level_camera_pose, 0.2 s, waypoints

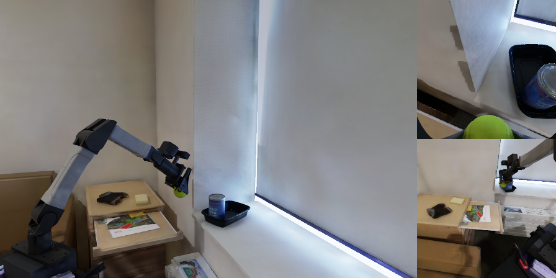R -117 401 1196, 55 63 56, 72 -1 -70, 57. Camera 574, 0 13 99, 100 -1 0
R471600549555563556572499430057

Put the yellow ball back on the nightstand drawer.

R456609550546567558579499439046
